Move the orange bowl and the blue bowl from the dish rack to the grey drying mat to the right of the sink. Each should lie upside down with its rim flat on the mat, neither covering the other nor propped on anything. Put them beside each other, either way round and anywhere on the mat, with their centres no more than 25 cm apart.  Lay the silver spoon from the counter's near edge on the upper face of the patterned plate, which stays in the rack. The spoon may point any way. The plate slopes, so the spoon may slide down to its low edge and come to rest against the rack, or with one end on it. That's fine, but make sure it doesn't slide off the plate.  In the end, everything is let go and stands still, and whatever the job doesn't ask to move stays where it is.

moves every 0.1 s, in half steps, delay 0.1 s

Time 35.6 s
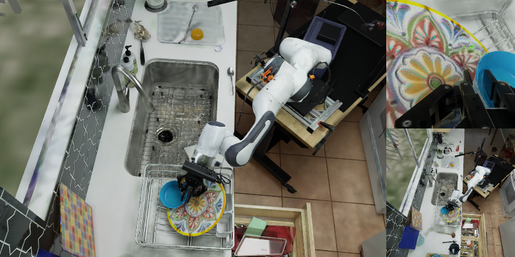C559 R495846374464564432408487537024e604791493

R490496487
R496490488
R499490492
R502492498
R502496502
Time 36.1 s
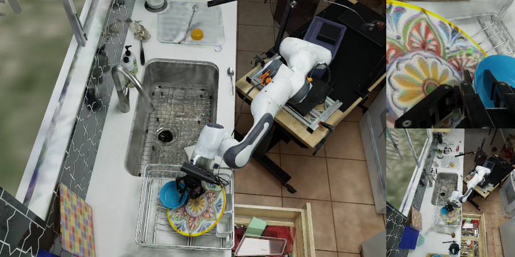C559 R494846372463563431408486537024e603794492

hold
R501502504
R503502504
R503502504
R503502504
R503502504
R503502504
R503502504
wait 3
R502496502
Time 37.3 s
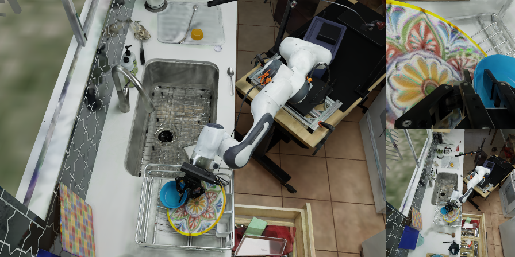C559 R493846373463563432408486537024e603794492

R504496499
R504496499
R504496499
hold
hold
R504500499500500500477
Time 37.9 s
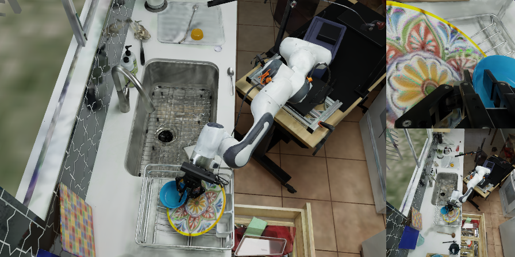C559 R494845373463563432408487537024e603793492

R502502500500500500477
R500502500500500500480
R498500500500500500489
R498500500500500500494
R498500500500500500494
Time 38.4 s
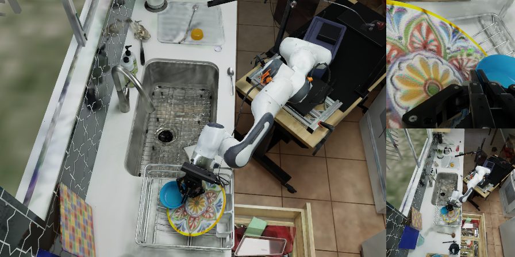C559 R494846373463563432408487537007e603792493

R498500500500500500494
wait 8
R496470503
R492440503
R505414523
R518398542502500498494
R543400575505500495494
R565408602509498495494
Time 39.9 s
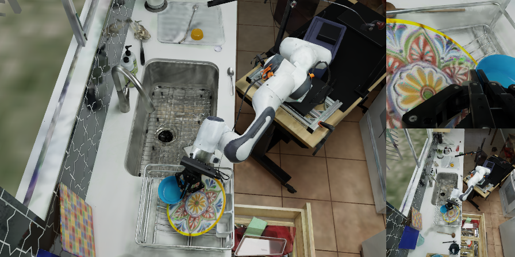C559 R493832376463563432408486537007e606783496

R582430632517496493494
R591448653525492492494
R595476680537490489494
R593494697542488486494
R590506707548488483494
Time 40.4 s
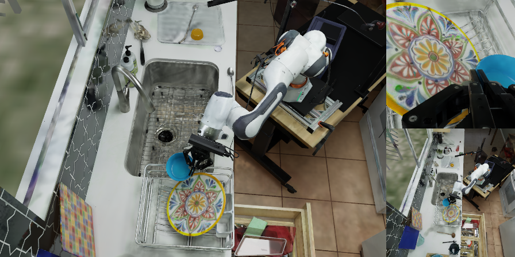C559 R504822401467575442406482530007e617761509

R589510710548490483494
R584508706548490483494
R581504700548492483494
R577502695548490483494
R568498692548490485494
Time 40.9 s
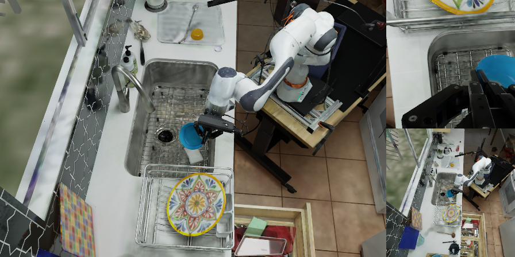C559 R518825440480594472403484515007e625746529

R560498689548490485494
R553498686549490487494
R547498683551490487494
R540498682551490487494
R534500681553490488494
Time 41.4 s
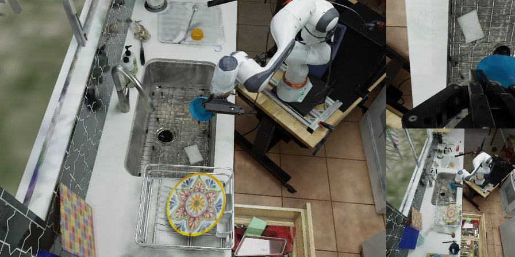C559 R528828479491599509400491501007e627740545

R528502682555488488494
R524504682557486488494
R521506685557484486494
R517506686555484486494
R515506686553484486494
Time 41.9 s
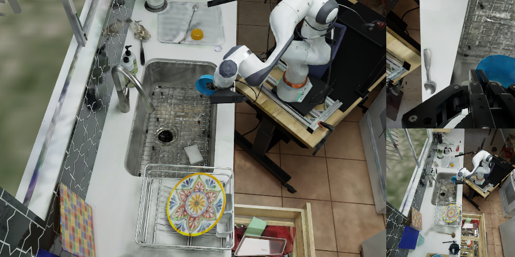C559 R535830516498588548400502492007e628739554

R515506686549484487494
R515508686544486486494
R513508686538486486494
R511510688534488487494
R509510689529490488494
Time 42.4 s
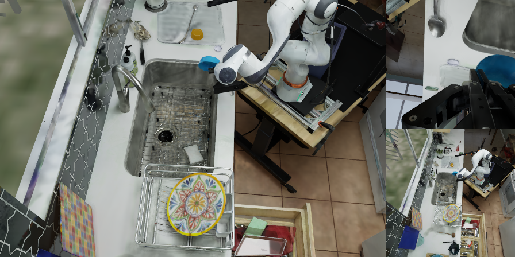C559 R538832553499565576402514487007e629739562

R507512691523490489494
R505512691517492492494
R503512691513492492494
R503512691509494493494e543510577
R499516690507494493494e544510564
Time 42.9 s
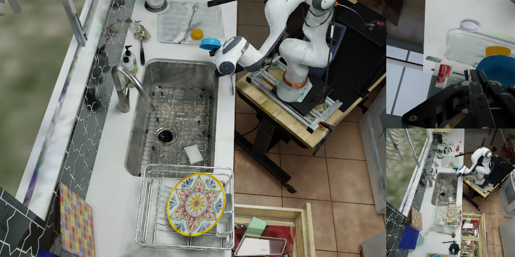C559 R540834590499549587403521487007e633740574

R497518690507494493494
R495520691507494493494
R495522687507494493494
R494524681505494493494
R493526673503496493494
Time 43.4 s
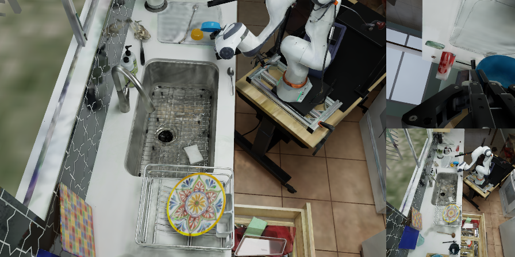C559 R541838626497542591404525485007e639741582

R494528667503498495494e470494472
R493530661
R488526657
R484516644506502497494
R480502630510502499494
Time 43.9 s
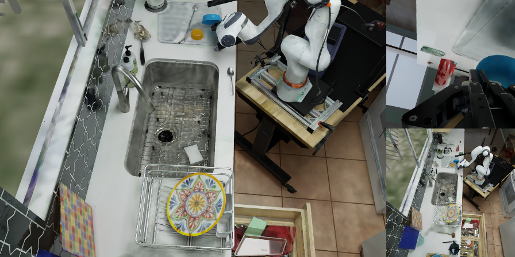C559 R544851651496548588405526482007e633741577

R474482611518502501494
R473476597520504501494
R474476570518506501494
R475478550512504502494
R475474534509504505494
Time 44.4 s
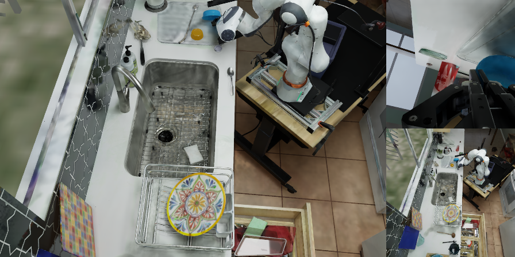C559 R544853664497543590406529483007e615743558

R473472526505504505494
R475472524503504506494
R477472523503504506494
R479474521503502506494
R486482514
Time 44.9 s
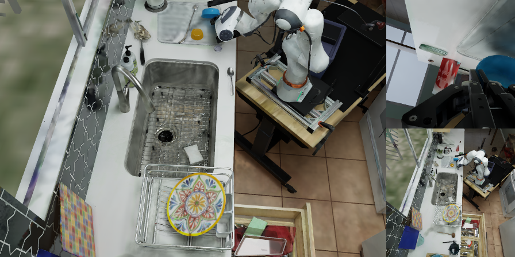C559 R542851666497541591405527484007e610745554

R493490507
hold
hold
R504502499
R504502497
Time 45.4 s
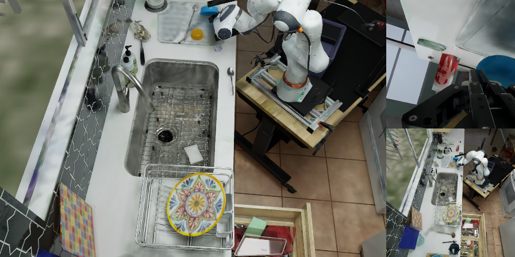C559 R541850668497540591405527485007e609745553

R504502497
R504502497
R504502497
R504502497
R502502498
R501502496
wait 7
R500506500
R500512502
R500516502
R498520502
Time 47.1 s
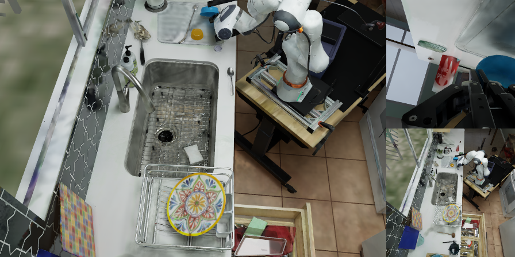C559 R541851667497541591405527484006e609745553

R498522502
R497524505
R497520507502502502540
R497516507502502502540
R497512508503502504540
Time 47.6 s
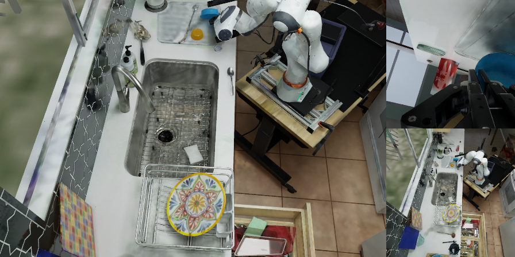C559 R541853666497542591406528484017e608746553

R495510509503502504539
R495508507503502504530
R495508507503502504522
R495506507503502504513
R495502507
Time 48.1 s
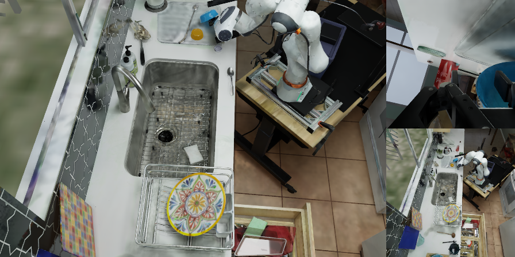C559 R541854667497542591405528484057e606747553

R495500505
R496498503
hold
hold
hold
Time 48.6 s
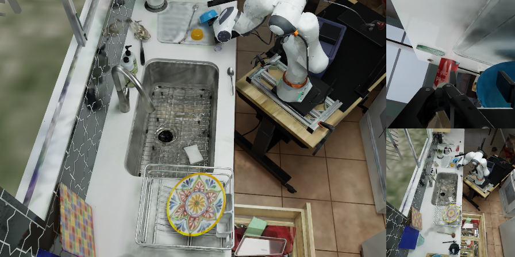C559 R540854667497540591405527485056e604748551

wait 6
R503510475493504509500
R503520451488510518500
R504526429484514527500
R508530412482516529500
R513506391485514524500
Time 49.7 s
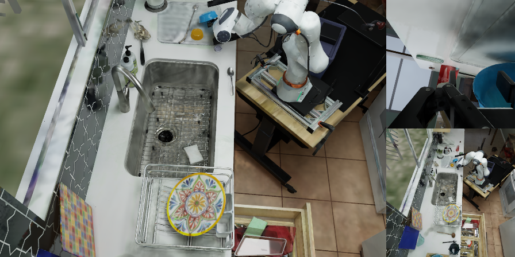C559 R539857660497547588402516488056e609745554

R517486382488512518500
R518486402490508512500
R524486385483506507500
R528480373480504505500
R527474349482502503474
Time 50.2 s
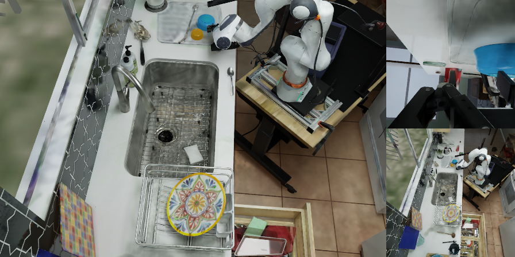C559 R540852642499548588400507495056e626740567

R526472329482500503474
R535478323484500502477
R541488322488500500486
R545496320490500499500
R547502320494502501500
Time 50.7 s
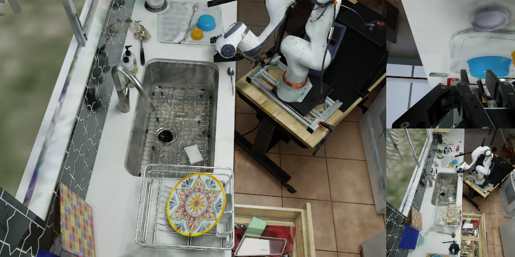C559 R544848609497558581400504494030e639741582

R547504321496504503500e481492464
R547504323498504502500e472488445
R546504328499506504500
R542504330501506504500
R537502335503506504500
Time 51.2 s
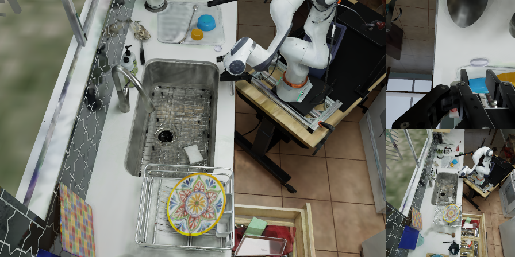C559 R551850573496566575400501494030e637740577

R533500338505508503500
R524504369508508503500
R518508398510506503500
R508506446512506500500
R505504477512506500500
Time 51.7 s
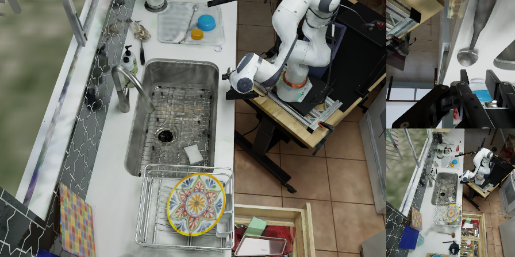C559 R556851547496568573400500495030e632739566

R504502497510506501500
R505500503510506501500
R507500505508504501500
R507502505508504501500
R507502503508504501500
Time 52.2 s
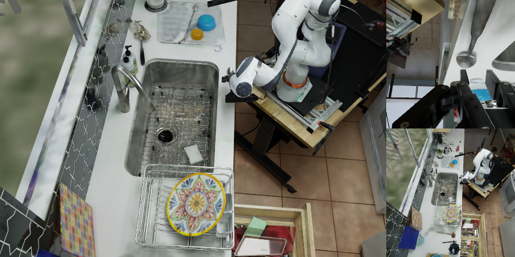C559 R555851547497566575400500496030e631738561

R504502501506502501500
hold
hold
hold
hold
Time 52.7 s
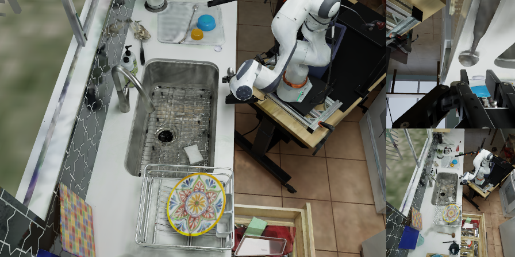C559 R556851547498564577400500497030e630738559

hold
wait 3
R501520506
R499536510498502500500
R498544512
R498552512
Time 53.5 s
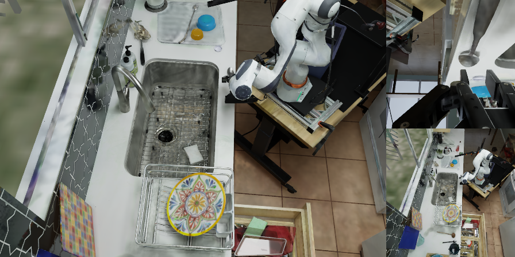C559 R556853548499564577400500498030e630739558

R497550510
R497548508
R497542508
R497534507
R499532506
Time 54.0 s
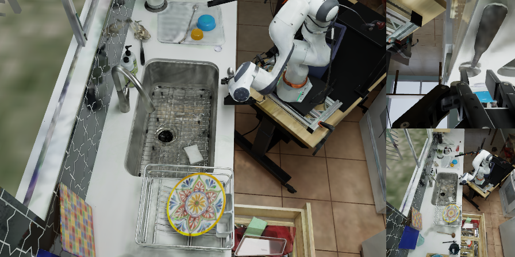C559 R555858549499564577400500499030e629739555

R499532504
R499534504
R499534506
R499530506
R499524504
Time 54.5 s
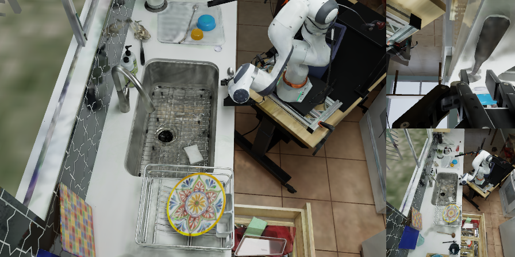C559 R555861550499564577400500498030e628739553

R499520504
R500518502
R500518502
R500518502
R501514504
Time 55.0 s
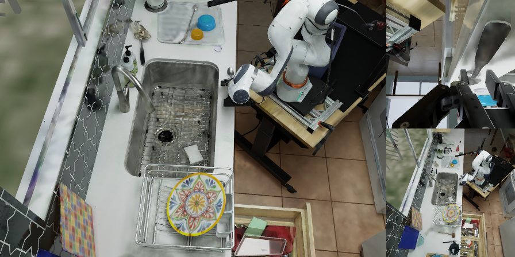C559 R555862550498564577400500498030e628739552

R501510504
R498504502
hold
hold
hold
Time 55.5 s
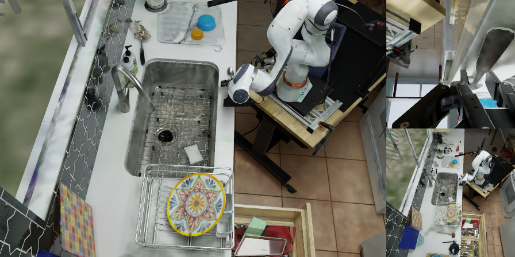C559 R555864550499565576400500499030e627739551

hold
R500498498502500500470
R498498500502500500470
R498498500502500500473
R498498500502500500483
R498498500500500500488
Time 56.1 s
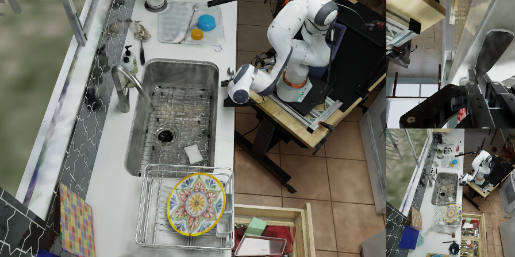C559 R555864550499565576400500498012e628739552

R498498500500500500488
R498498500500500500488
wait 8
R500470500
R500440500
R493418477500488498490
R485406454495476497490
R471408409491456493490
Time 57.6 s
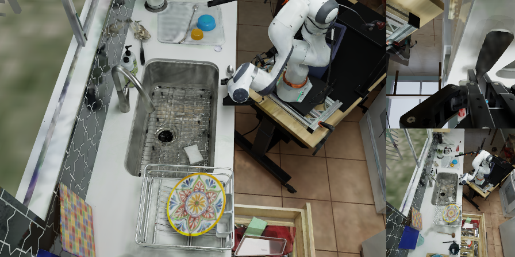C559 R553856547497564577400499496012e629739554

R460414378489440492490
R453418355488428490490
R450422346488422490490
R445426340488420490490
R442430339486420490490
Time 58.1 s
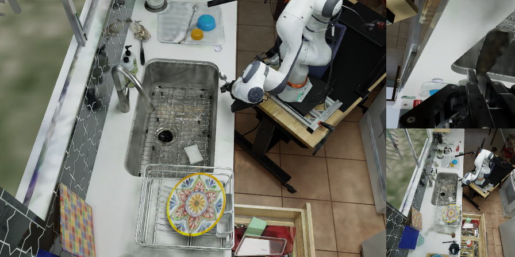C559 R545841521471571564410502457012e632738559

R440432339488420490490
R440434339488420490490
R440438337489420492490
R440442333489420492490
R439450331491420493490e496502460
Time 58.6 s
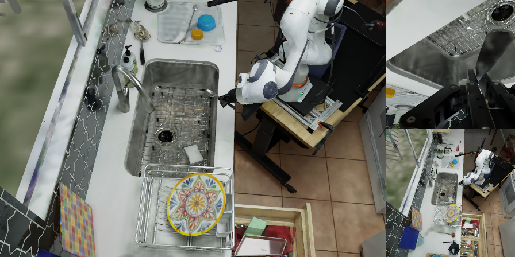C559 R534829490450579536440499420012e632738558

R437456329493422493490
R436468325493424493490
R438476321493424491490
R435484317493424493490
R433488318493426493490
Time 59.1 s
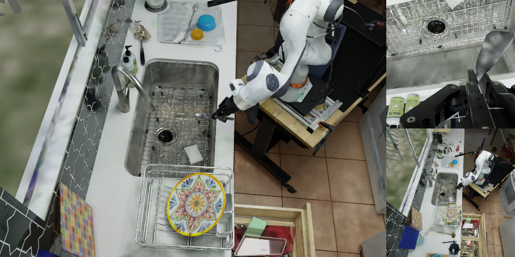C559 R524822458444583502485492401012e630740549

R431492314493426495490
R428494310492426497490
R426498307492426499490
R425500305492426501490
R427502300492426501490
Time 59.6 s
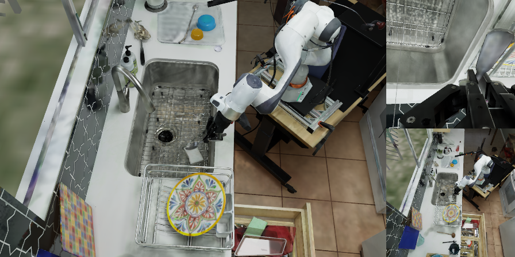C559 R515819425456585471529483406012e624747529

R426502296490426499490
R432510306490428499490
R435518315490432497490
R442538339492442497490
R450554360492452497490
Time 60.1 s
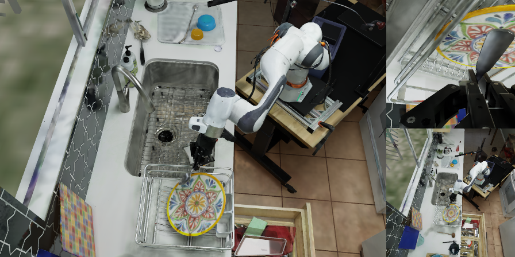C559 R504821395474583451565477427012e607765511

R459574385492464499490
R468590406492472499490
R481590424494478501490
R489586437496482501490
R499566452496488501490
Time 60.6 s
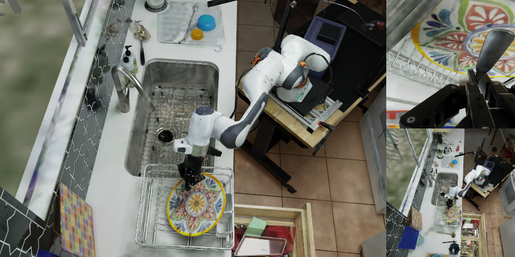C559 R498837381483582446574474438012e594787502

R506550461496490501490
R514540470496492501490
R516534473496492501490
R515524478496494501490
R512514482496494503490
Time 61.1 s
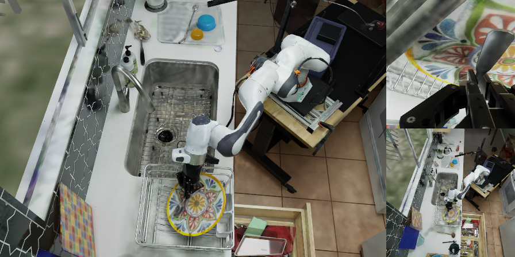C559 R498845378485582445575473440012e591796500

R510508484
R510504484
R512506484
R512506486
R510506486
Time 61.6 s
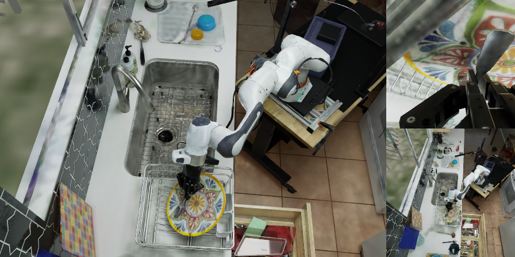C559 R498845377485581444576473441012e591797500

R507506491
R505504495
R504502497
hold
hold
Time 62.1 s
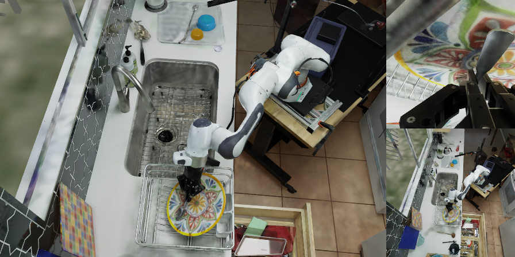C559 R499846376485581443577473442012e592797499

hold
hold
hold
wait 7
R502498500502500500523
R502498502502500498523
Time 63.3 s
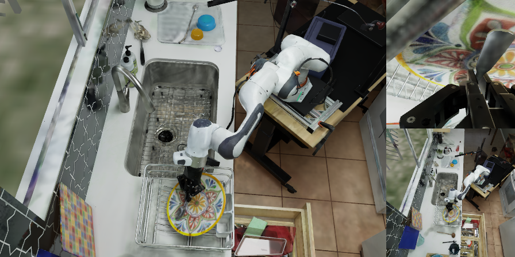C559 R499846376485581443577474442012e592797499

R500498502502500498522
R500498502502500498513
R500498502502500498505
hold
hold
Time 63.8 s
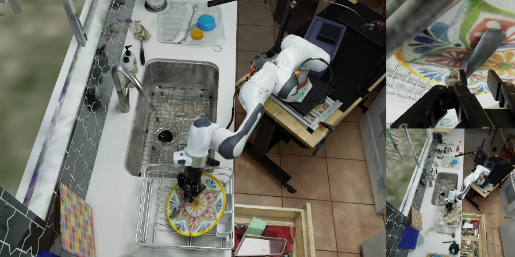C559 R499846376485581444577474442034e592797499

hold
hold
R496504499
R496506499
R496506499e500500500
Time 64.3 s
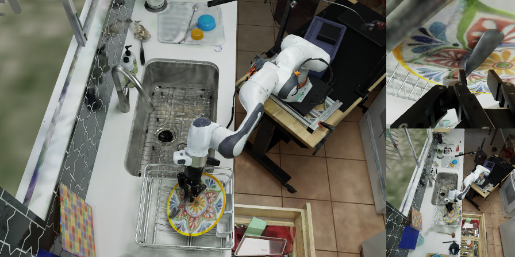C559 R499845376486582444577473442034e592797499

R499476508
R503446518
R506414527500502502540
R513390534500500500540
R520376544502500500540
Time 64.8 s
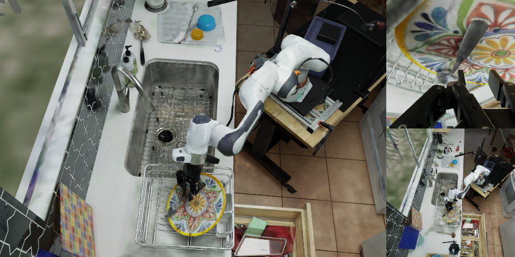C559 R498837377485580442577473442046e592794501

R524372551504500497540
R526370555506500497534
R526372557508500497526
R521414546508500499517
R515456532506500499509
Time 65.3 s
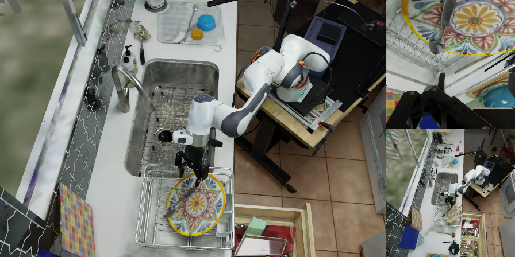C559 R500811383485580442577472443088e594783504

R511492519
R508510513
R508514513
R508508511
R507504509
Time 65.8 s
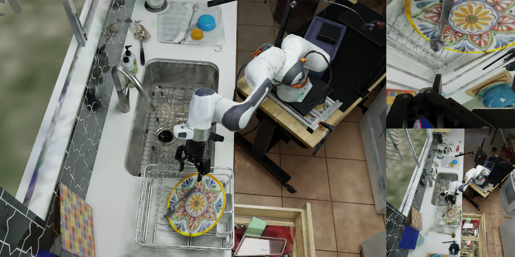C559 R501810385486581443577473442089e595780506

R507502507
R507504503
R504506501
R502508498
R499506496
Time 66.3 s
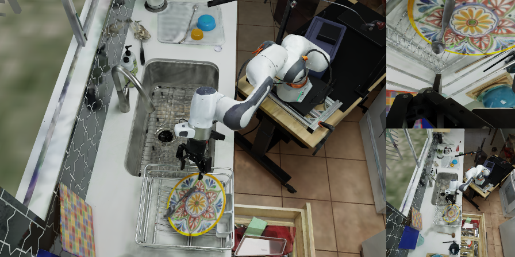C559 R502810386486581444577473442089e596778507

R497502496
hold
R498498498
R498498498
hold
